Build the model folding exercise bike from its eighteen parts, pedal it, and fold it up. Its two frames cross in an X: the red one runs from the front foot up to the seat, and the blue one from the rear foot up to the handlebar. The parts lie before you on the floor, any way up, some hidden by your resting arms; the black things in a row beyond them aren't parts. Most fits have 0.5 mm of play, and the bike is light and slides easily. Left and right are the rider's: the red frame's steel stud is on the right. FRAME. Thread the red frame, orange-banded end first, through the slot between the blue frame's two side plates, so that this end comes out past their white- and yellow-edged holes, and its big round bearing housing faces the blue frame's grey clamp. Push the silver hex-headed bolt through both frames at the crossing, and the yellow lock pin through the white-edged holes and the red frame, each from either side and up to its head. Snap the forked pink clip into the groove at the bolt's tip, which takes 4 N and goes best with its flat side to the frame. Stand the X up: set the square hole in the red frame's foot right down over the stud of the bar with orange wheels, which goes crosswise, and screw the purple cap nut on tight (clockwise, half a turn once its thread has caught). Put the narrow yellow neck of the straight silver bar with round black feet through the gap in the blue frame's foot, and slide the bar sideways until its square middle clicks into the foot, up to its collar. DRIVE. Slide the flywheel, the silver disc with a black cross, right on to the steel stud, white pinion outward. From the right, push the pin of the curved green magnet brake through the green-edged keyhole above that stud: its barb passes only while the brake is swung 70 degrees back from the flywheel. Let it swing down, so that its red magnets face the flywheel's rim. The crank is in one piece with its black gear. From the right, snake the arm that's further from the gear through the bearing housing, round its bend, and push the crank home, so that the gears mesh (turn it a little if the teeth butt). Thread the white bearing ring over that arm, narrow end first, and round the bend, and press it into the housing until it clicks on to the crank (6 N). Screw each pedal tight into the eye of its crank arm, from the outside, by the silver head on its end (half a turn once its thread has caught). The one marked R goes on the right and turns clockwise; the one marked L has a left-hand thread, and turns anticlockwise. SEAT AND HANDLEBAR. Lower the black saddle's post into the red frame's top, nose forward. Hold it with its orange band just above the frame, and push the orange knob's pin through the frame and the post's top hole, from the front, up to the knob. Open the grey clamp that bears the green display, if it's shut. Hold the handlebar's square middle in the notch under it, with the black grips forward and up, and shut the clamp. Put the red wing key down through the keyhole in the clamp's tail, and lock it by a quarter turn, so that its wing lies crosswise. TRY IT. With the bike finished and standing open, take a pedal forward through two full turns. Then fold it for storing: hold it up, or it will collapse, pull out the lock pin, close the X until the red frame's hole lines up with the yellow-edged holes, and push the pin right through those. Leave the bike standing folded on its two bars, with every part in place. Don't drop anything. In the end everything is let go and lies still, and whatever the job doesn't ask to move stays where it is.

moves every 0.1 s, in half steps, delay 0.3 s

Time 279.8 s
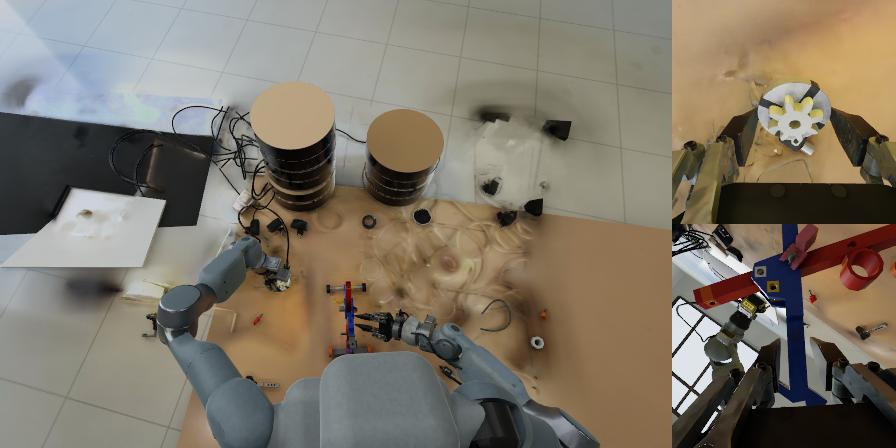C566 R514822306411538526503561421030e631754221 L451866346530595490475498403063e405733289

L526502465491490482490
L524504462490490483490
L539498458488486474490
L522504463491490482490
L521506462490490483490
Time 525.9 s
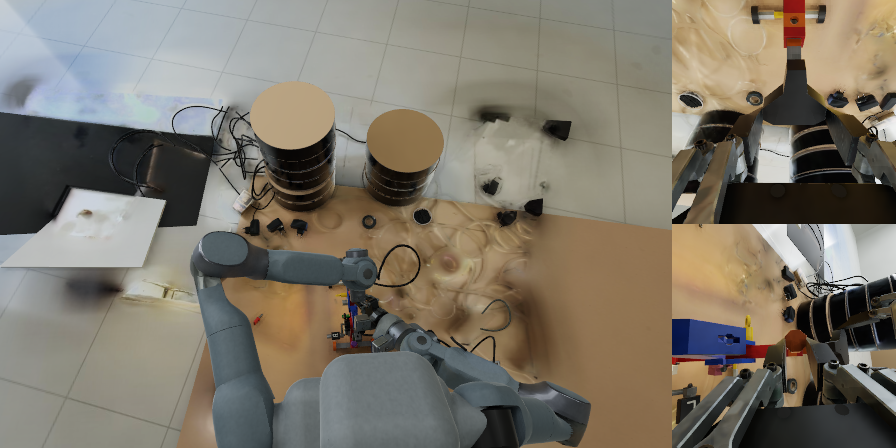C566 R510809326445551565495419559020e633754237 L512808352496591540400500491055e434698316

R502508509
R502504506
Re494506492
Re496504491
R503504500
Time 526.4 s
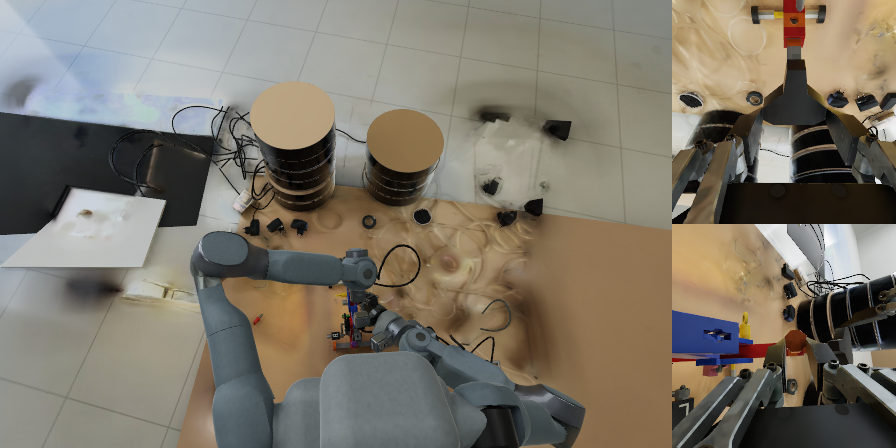C566 R510811329445552566495420559020e631757235 L512808352496591540400500491055e434698316

R503504500
hold
hold
hold
hold
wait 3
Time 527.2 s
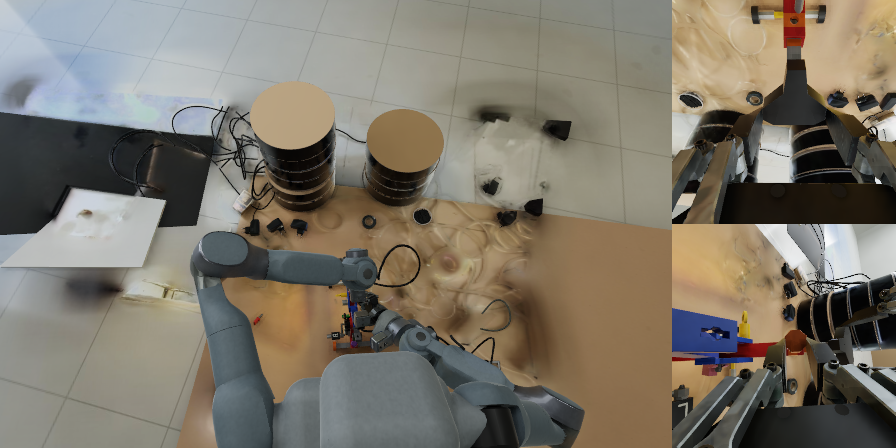C566 R511811329445552566495420559020e630758234 L512808352496591540400500491055e434698316

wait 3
R500502500
R500502503497498500490
R501504504
R502500509
R502502506e493506490
R502502506e492508489
R502504503
R502506503
R501504504
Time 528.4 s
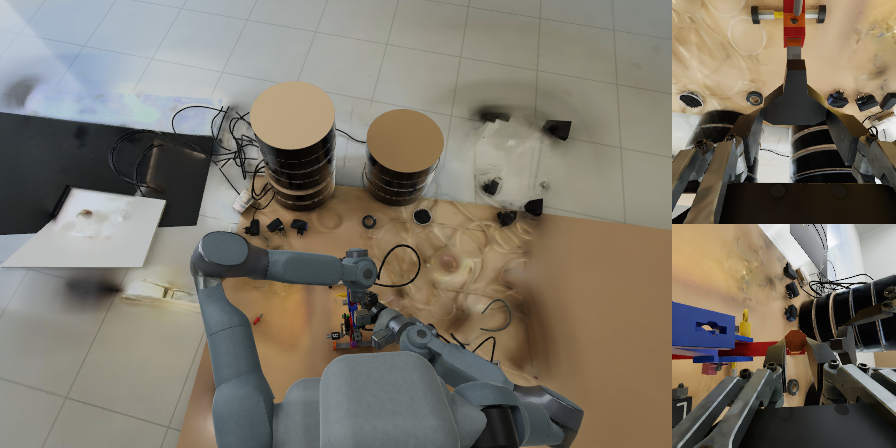C566 R511812330444553564494420560020e630758234 L512808352496591540400500491055e434698316

R499502506
R499500506
R498500507
R498500507e490508493
R498502507e490508493
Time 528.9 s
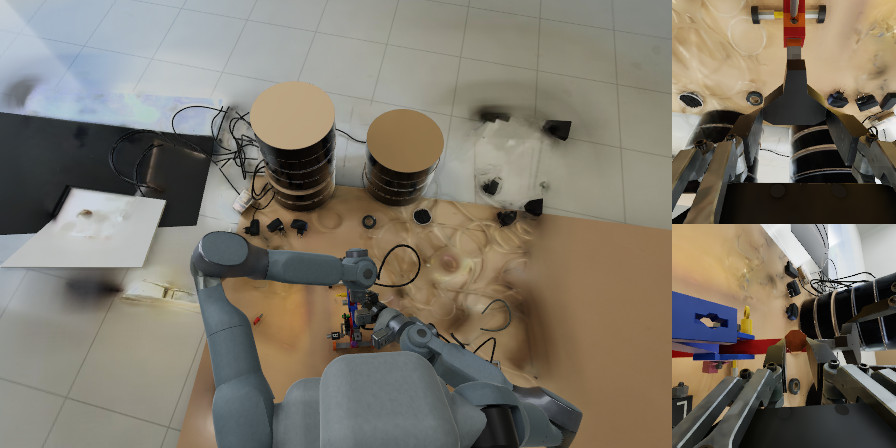C566 R511813331445553564494421560020e629759233 L512808352496591540400500491055e434698316

R501504504
R501504504
R500504503
R501504504
R500502503
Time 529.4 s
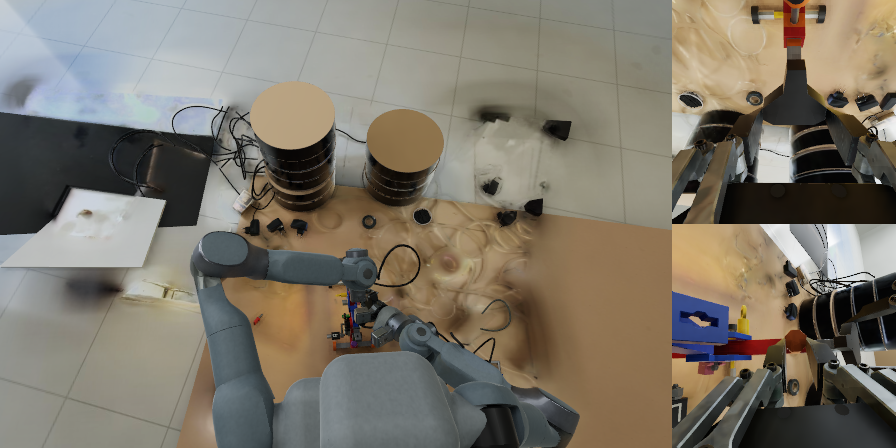C566 R511813332445553564494420560020e627760233 L512808352496591540400500491055e434698316

hold
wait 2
R499506506
R498510511
R500510510
R499508508
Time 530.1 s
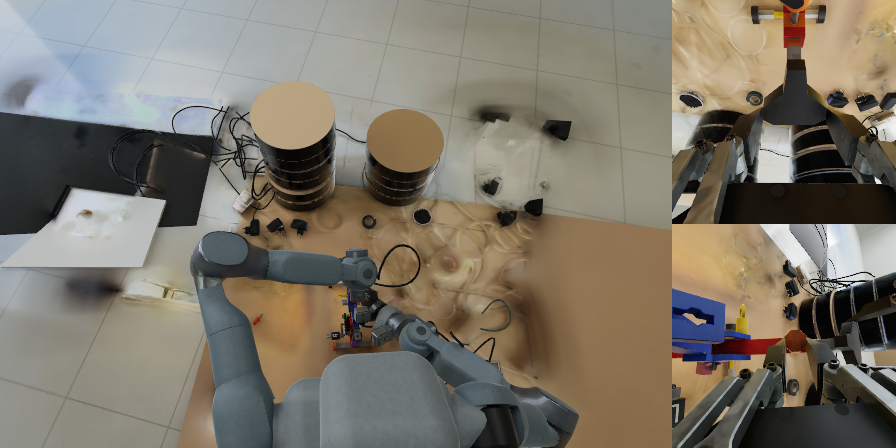C566 R511814333445553565494420560020e627760233 L512808352496591540400500491055e434698316

R500510510
R500510510500498500490
R499506506
hold
hold
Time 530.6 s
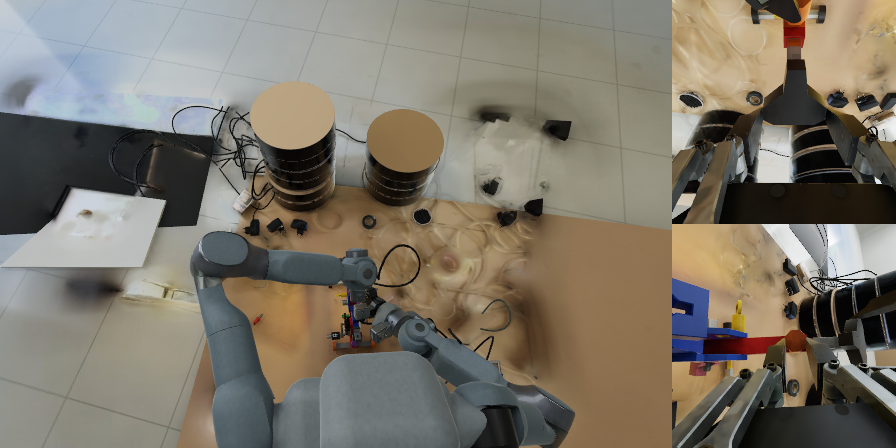C566 R511816335444553564494420560020e626762234 L512808352496591540400500491055e434698316

hold
R500502500
R499500498
R499500498498500501514
R500500497498500501513
R502500499500500500511
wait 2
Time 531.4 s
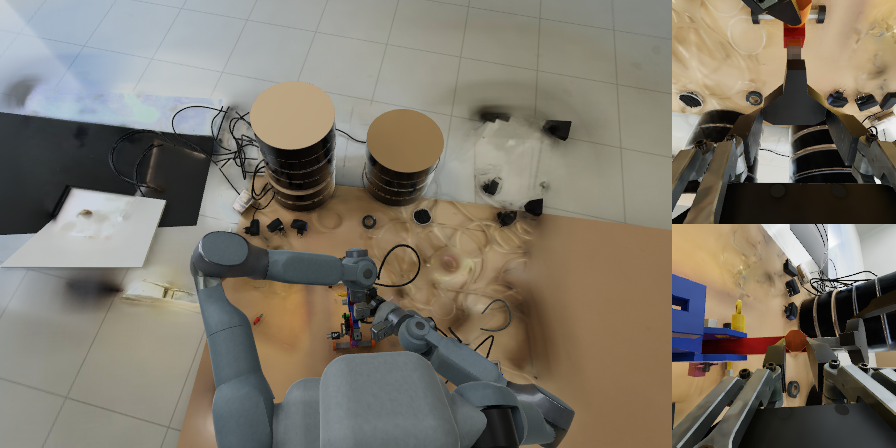C566 R511816336444553564494420560024e626762235 L512808352496591540400500491055e434698316

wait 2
R512484483
R526472468
R533464460
R533462460
R519474476 L499500506
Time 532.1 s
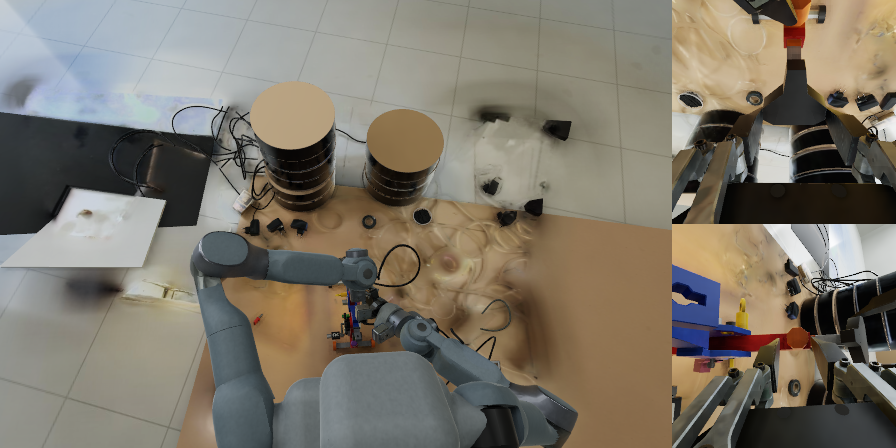C566 R512815334444553564494421560032e628760233 L512808352496591540400500491055e434698316

R504488492 L498500511
R498496501 L498500524
L497500532
L494500542501500502490
L495500546
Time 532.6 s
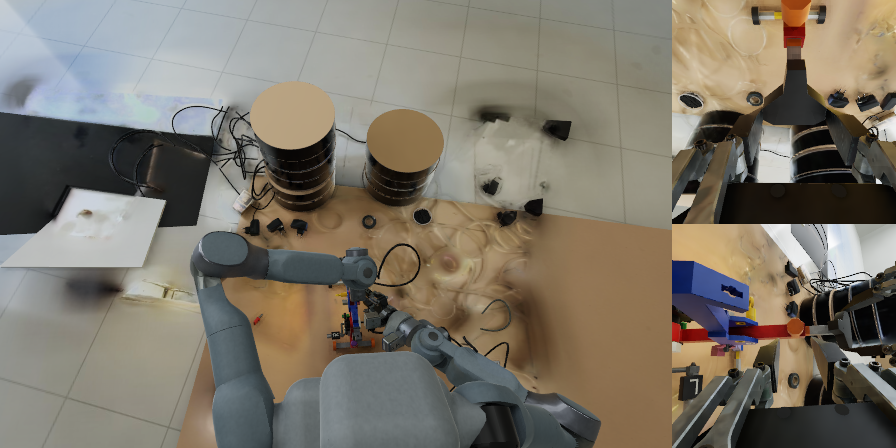C566 R518810327444553564494421560032e634752230 L512808353497592540400500492055e434698316

L493498550502500499490e493512498
L491498552502500499490e493514498
L491500532
L495500526
L498500527
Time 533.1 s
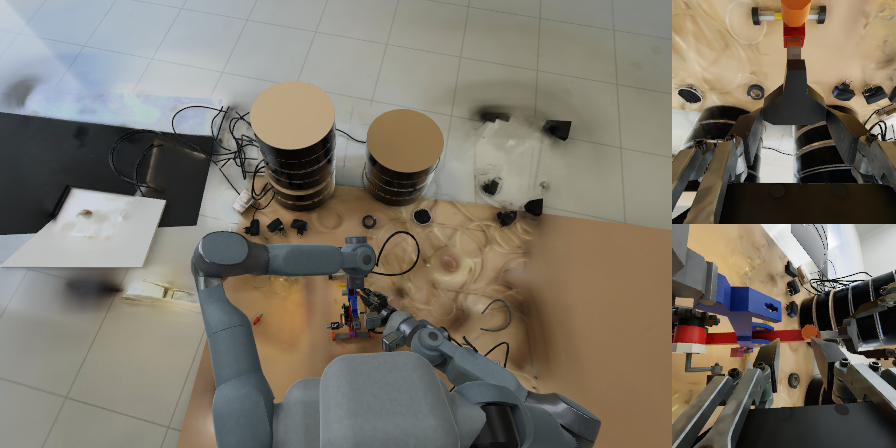C566 R518810327444553564494421560032e634752230 L512808362498592540400500493055e434698316

L496500525
L496500521501500502490
L498500517
R504496495 L498500511e496514498
R507492492 L496498508e492516496
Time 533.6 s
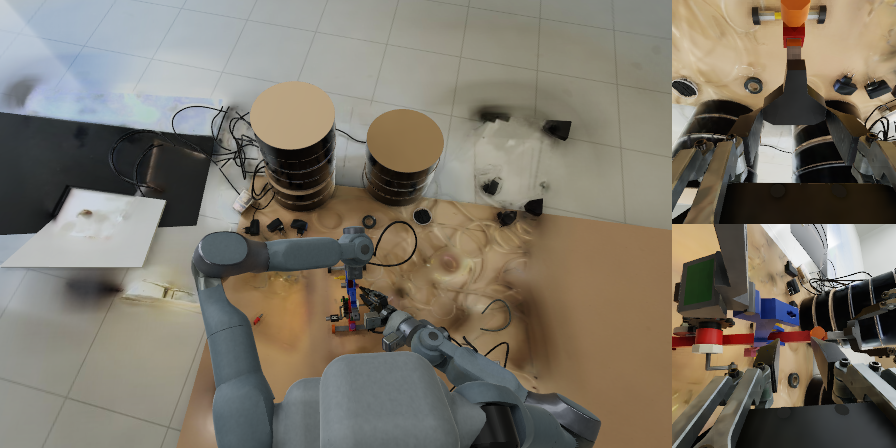C566 R518810328444553564494421560032e634752229 L511808368497592540400500493055e433699316

R509494488 L497500502
R510494487
R510496487 L498500504
R507498492 L498500504
R504502495
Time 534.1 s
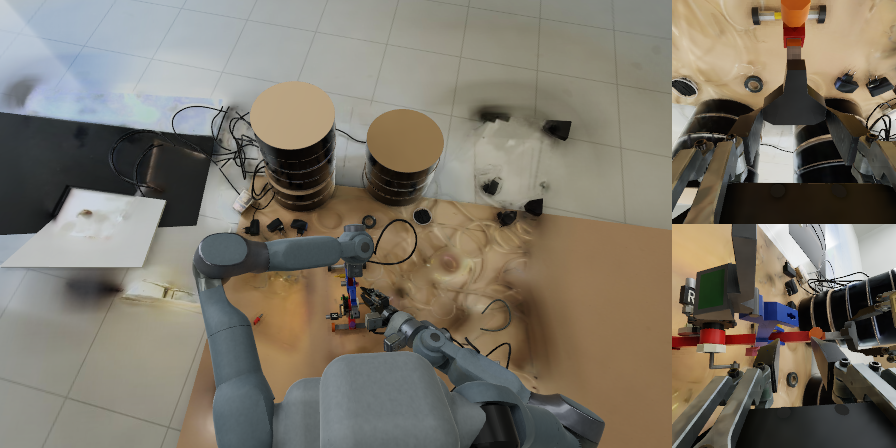C566 R519808327444552564494420560032e636750229 L511808369497592540400500493055e433701316

R502502496
R502504496
R500502497
R502504499
R500504497
R500504497
R500504497
R502504496
R502504496
R500502497
hold
R510510503500500497500e502498499
R536528518504506492500e501498494
R575554536511514484500e501496484
R615582546515520476500e499494476
R650602543517522470500e499494468
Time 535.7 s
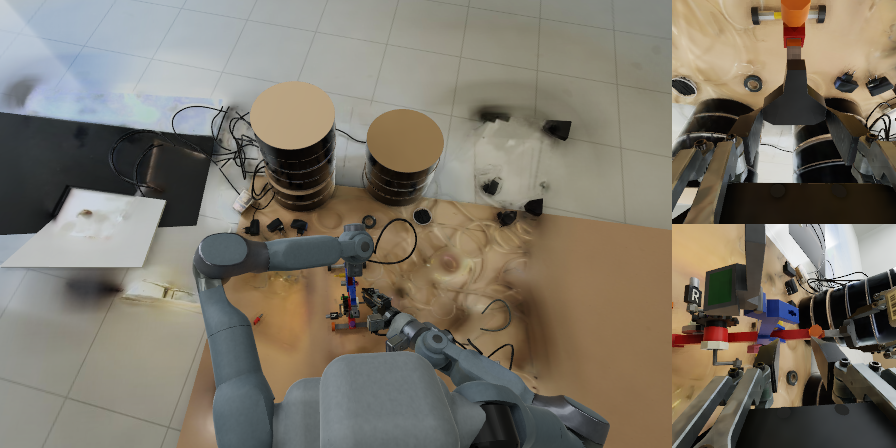C566 R521808326445552565494420559032e637748228 L511808370497592540400500493055e433701316

R680612533521522464500e498490461
R705616513523518458500e498488457
R722618486523514450500e497486452
R729612455521508444500e496482451
R725604420517498442500e497478450
